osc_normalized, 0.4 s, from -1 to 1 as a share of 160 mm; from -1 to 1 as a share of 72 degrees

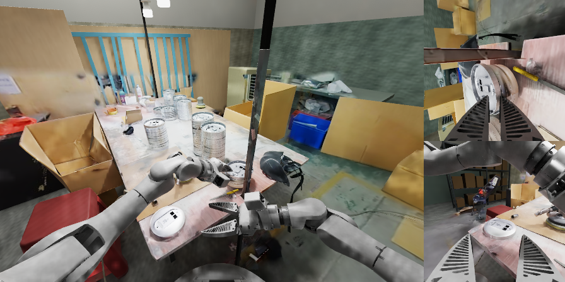R 273 44 92, 18 94 -29, 98 -19 -1, 103. L 524 -46 88, 60 -53 -60, -35 50 -79, 22. Base. Camera -118 26 640, 87 1 -50, 0 -100 -1

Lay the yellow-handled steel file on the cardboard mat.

[0.001, 0.000, 0.002, 0.000, 0.000, 0.000, -0.70, -0.120, 0.153, 0.285, 0.025, 0.028, 0.004, 0.65, 0.000, 0.000, 0.000]
